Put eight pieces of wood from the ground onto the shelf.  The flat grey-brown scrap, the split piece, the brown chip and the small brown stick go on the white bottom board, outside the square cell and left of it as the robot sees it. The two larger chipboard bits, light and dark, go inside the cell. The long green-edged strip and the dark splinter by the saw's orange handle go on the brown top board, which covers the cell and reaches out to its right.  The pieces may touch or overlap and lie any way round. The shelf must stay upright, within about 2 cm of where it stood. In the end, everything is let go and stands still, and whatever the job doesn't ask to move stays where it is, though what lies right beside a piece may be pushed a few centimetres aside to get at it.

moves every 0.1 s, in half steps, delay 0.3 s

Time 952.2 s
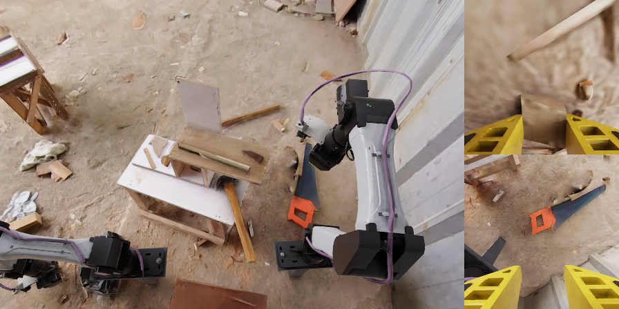C557 R557654348492597524563486577035 L334780294502600500450501586031

L471382500499500506490
L467386501500500510490
L471402500500500510490
L484440500499500506490
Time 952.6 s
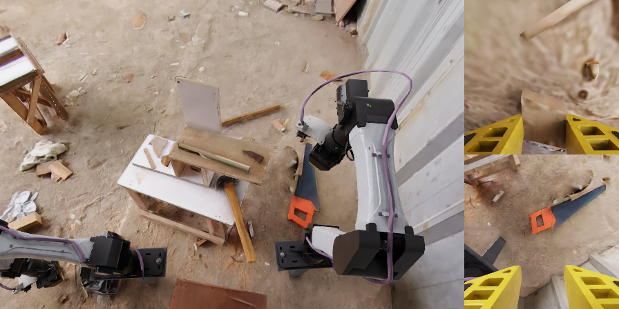C557 R557654348492597524563486577035 L336772294506600500450503586031

L496466499
L496478499
L492478500
L488478501
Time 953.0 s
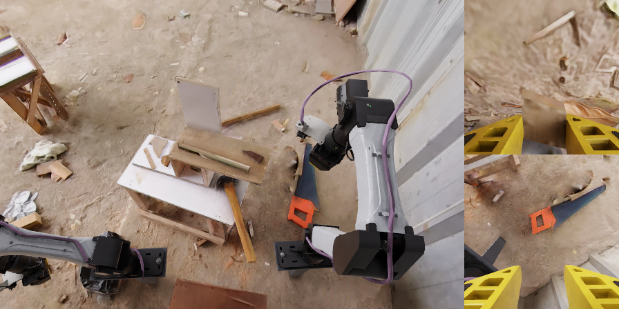C557 R557654348492597524563486577035 L333763294503600500450502586031

L485480499
L484482500501500506490
L488490501
L496498501
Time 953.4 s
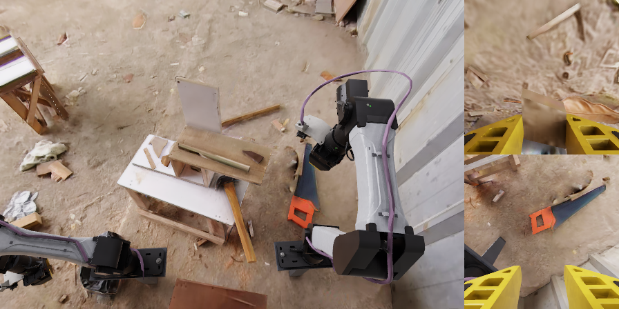C557 R557654348492597524563486577035 L334761294503600500450502586031

hold
hold
L504480501502500498490
L511458502501500496490
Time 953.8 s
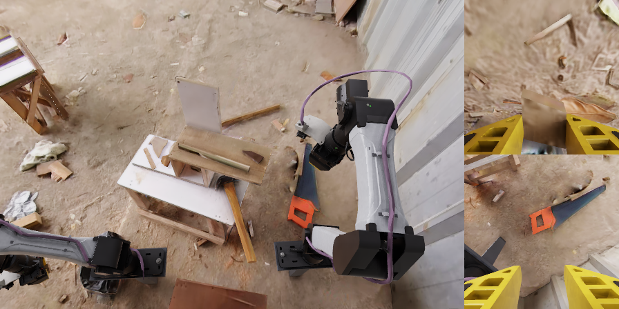C557 R557654348492597524563486577035 L332760294502600500450501586031

L514410509502506498490
L512374516500510500490
L517360539499530506490
L522366561498550511490
L543392589496570511490
L552414601495580513490
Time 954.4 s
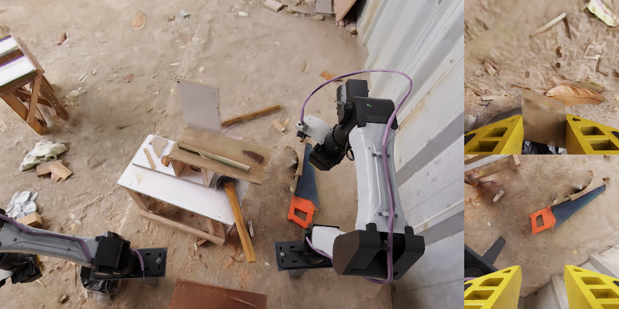C557 R557654348492597524563486577035 L332742295498600500452499588031

L555432607493586516490
L550440605492590518490
L543444601493592522490
L538446598493592524490
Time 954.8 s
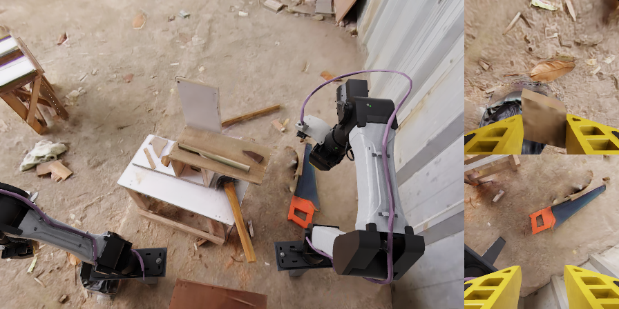C557 R557654348492597524563486577035 L339724312489599501488497599031

L538448594494592526490
L537448592494594530490
L543450589495594532490
L545450588497596533490
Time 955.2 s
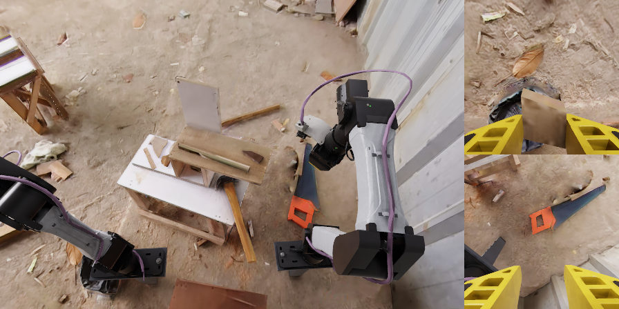C557 R557654348492597524563486577035 L348715329481598506535501594031

L548452587500594535490
L550454585500594535490
L559456581502594536490
L565458578504596538490
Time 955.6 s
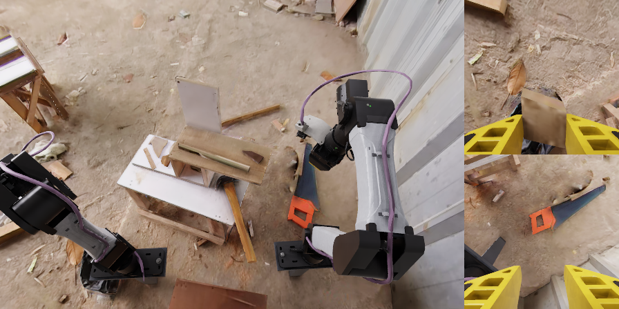C557 R557654348492597524563486577035 L357707342473595517574510566031

L574460572507596539490
L579462568509596541490
L586466563511594541490
L593468559514594542490
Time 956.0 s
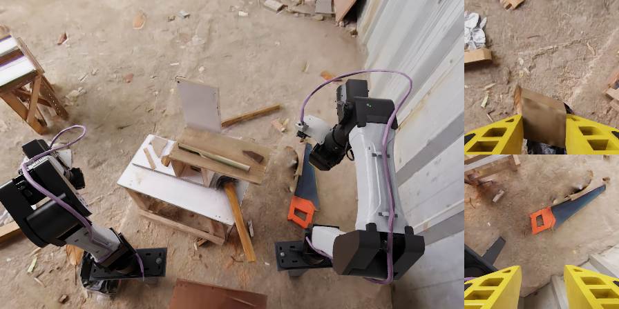C557 R557654348492597524563486577035 L370701352469590530594523526031

L598468554520594543490
L602466553524594544490
L606462550529592545490
L611456549533592546490
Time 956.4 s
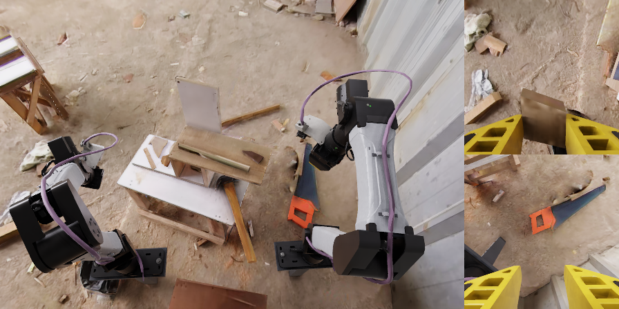C557 R557654348492597524563486577035 L386698357472584546590540482031

L617454539537590545490
L624452531539586545490
L632454521543582544490
L636456512544578541490
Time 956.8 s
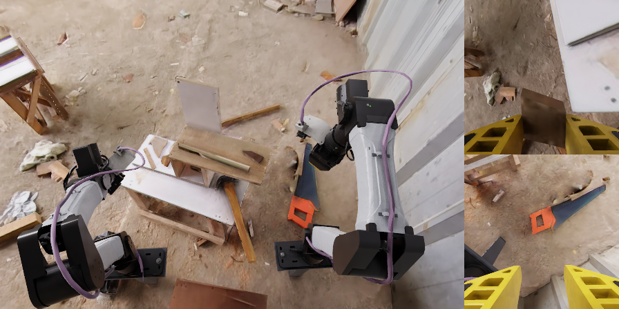C557 R557654348492597524563486577035 L404695360482573566563560451031

L635462500543570535490
L635464490542562532490
L634466484538552524490
L629470479537544518490
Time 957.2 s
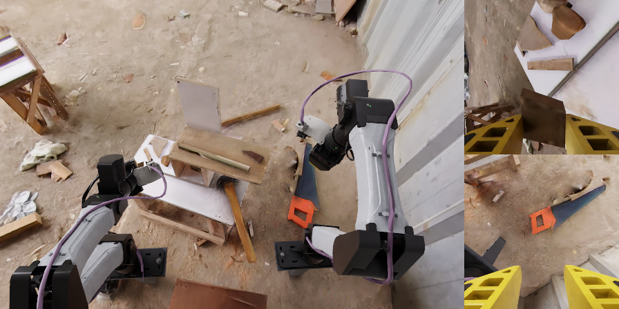C557 R557654348492597524563486577035 L427692359503559581524578442031

L611470485533532511490
L597474493530524506490
L574476508525514501490
L560474519521508495490
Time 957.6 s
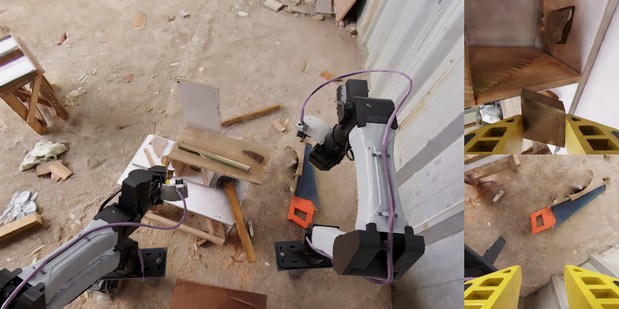C557 R557654348492597524563486577035 L451690353526549583496587450031

L549470534521502491490
L546466541520500487490
L544460550523500485490
L544448560527500482490
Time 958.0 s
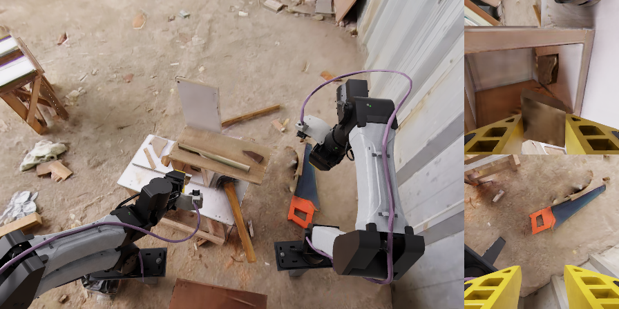C557 R557654348492597524563486577035 L460694352530549582486587453031

L543446564530502479490
L539448565531502481490
L534456562527502482490
L534458558525504484490
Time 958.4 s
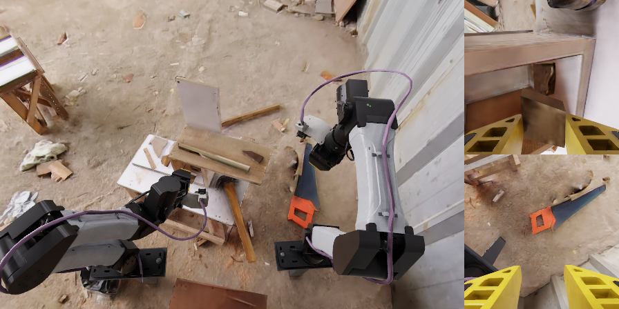C557 R557654348492597524563486577035 L463696356529548583485588455031

L529474547518504488490
L522494536509506494490
L516508525502506500490
L510516518498504500490
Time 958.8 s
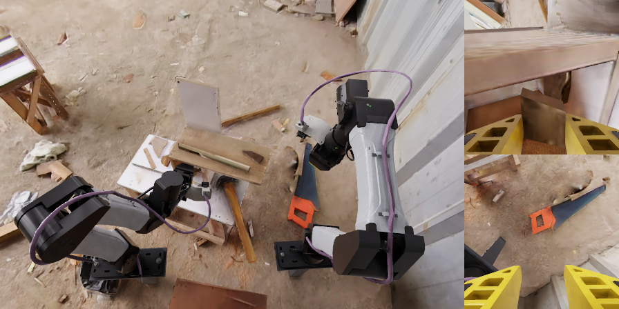C557 R557654348492597524563486577035 L464697362528543586486590459031

L514504515
L516494515503504495490
L518484516506504492490
L518482516506504492490
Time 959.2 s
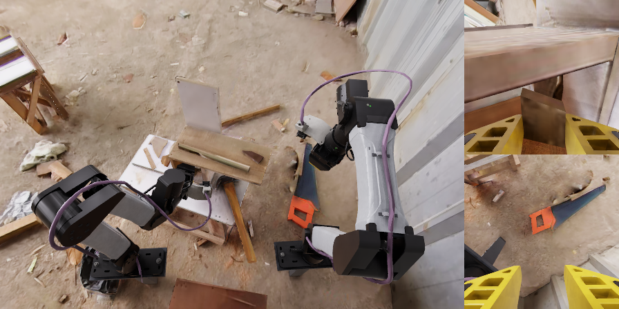C557 R557654348492597524563486577035 L463702363526548584482587455031

L516484515506504492490
L516484515506504492490
L515486513507504494490
L510488510505504495490
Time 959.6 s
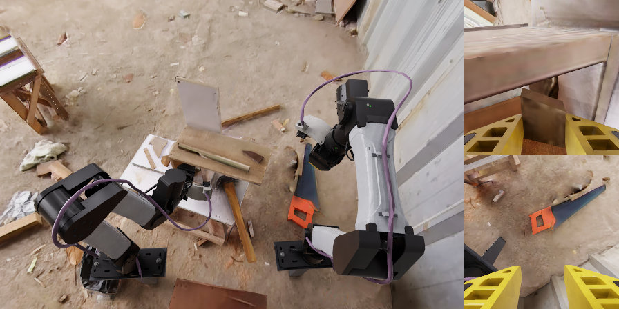C557 R557654348492597524563486577035 L464702364526548584482588455031

L507490505
L502494502
hold
hold
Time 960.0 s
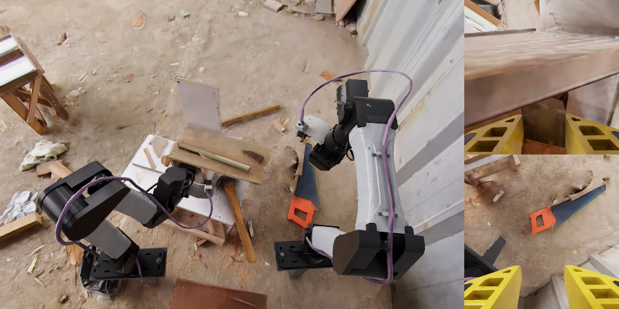C557 R557654348492597524563486577035 L465701365529546584484589457031

hold
hold
L500500498500498500514
L500500498500498500509
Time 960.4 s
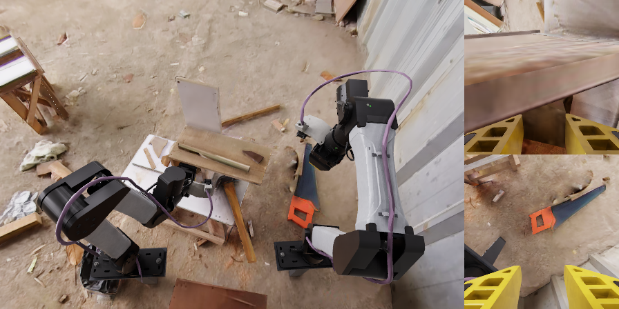C557 R557654348492597524563486577035 L466700365529545584484589458031

L498500500500498500506
hold
hold
hold
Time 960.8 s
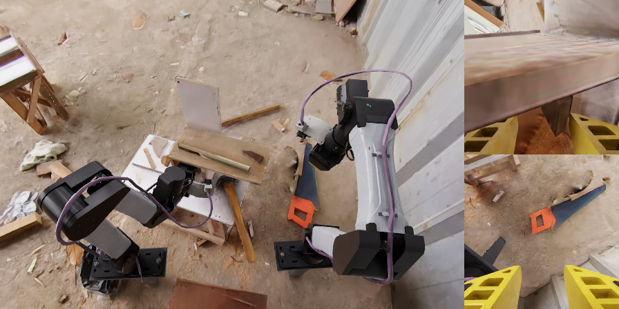C557 R557654348492597524563486577035 L466700365529545584484589458040

hold
L493504487498500502500
L488506476495498503500
L479510460491498506500
L474516447486498509500
L468522440480498513500
L466526438476498514500
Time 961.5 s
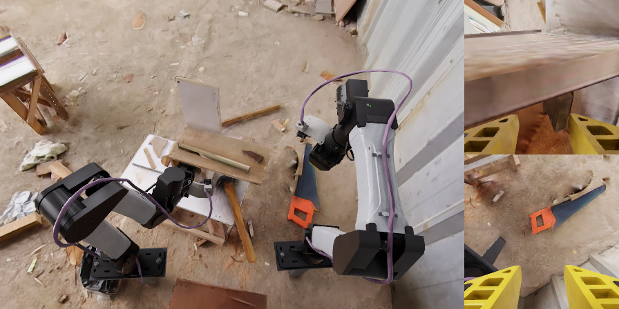C557 R557654348492597524563486577035 L465699364530544585485590458040

L464528440475498516500
L462532441473498516500
L459536444471498519500
L457534446471498519500
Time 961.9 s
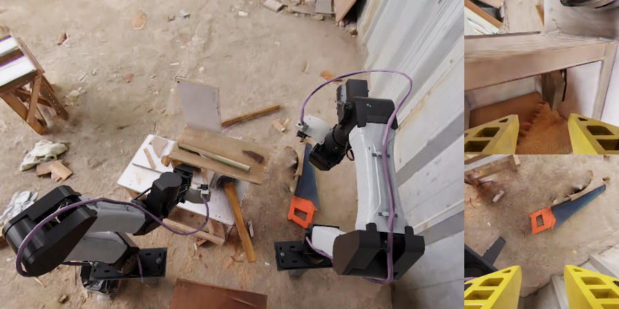C557 R557654348492597524563486577035 L463695357530547583484588456040

L458528448471498519500
L460520450471498519500
L461504453474500514500
L462492457478500511500
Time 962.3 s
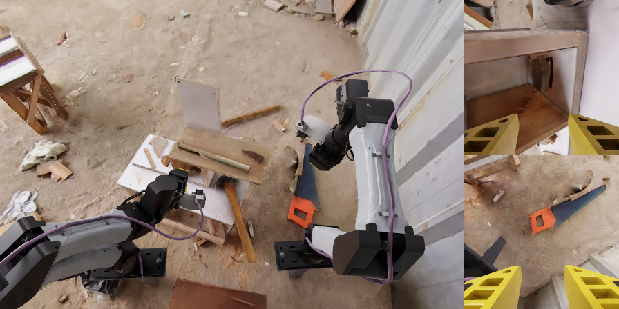C557 R557654348492597524563486577035 L459695351528554579482584449040

L467488464485500507500
L473490473489500505500
L482502482491500504500
L489512486489500507500
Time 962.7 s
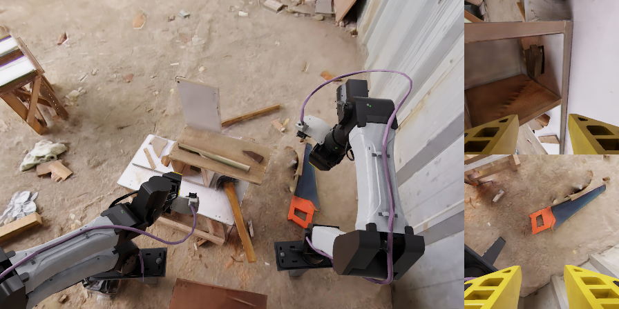C557 R557654348492597524563486577035 L455690346527557577481582446040

L493512489491502504500
L498506492495502503500
L499502494
L499500496
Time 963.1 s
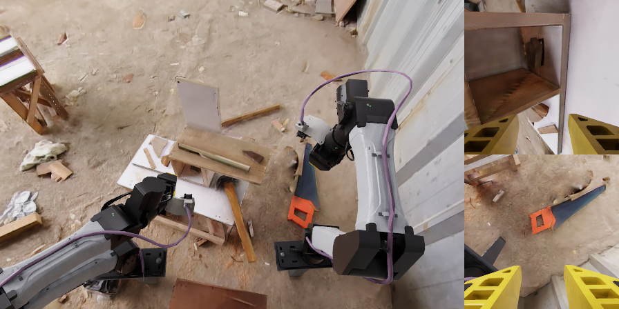C557 R557654348492597524563486577035 L453690345526559576480581444040

hold
hold
hold
hold
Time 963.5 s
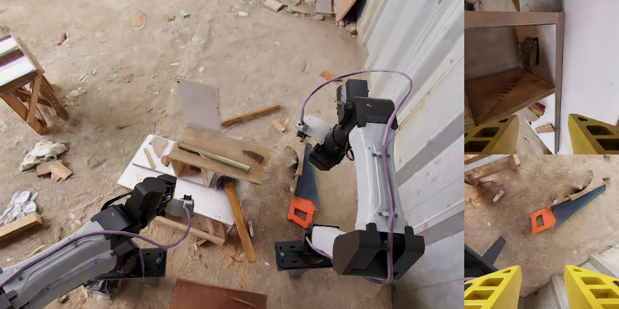C557 R557654348492597524563486577035 L453690344525561575479579443040

hold
hold
hold
hold
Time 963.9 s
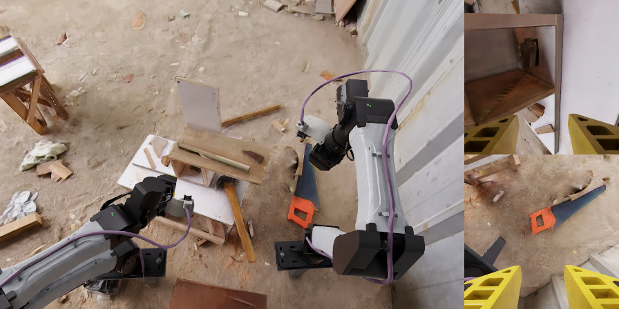C557 R557654348492597524563486577035 L453690344526561575479579443040

hold
hold
hold
hold
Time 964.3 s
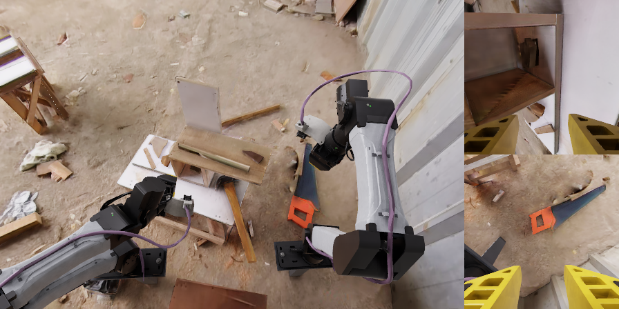C557 R557654348492597524563486577035 L453690344526561575479579443040

hold
hold
hold
hold
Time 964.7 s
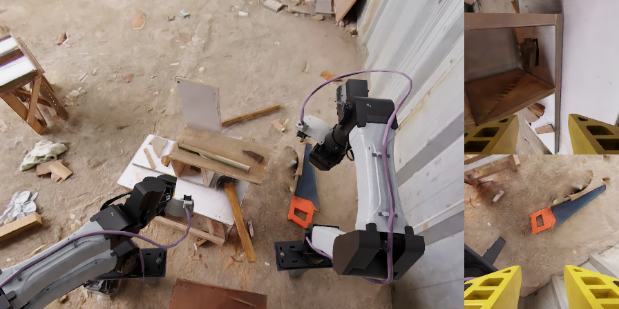C557 R557654348492597524563486577035 L453690344526561575479579443040

done
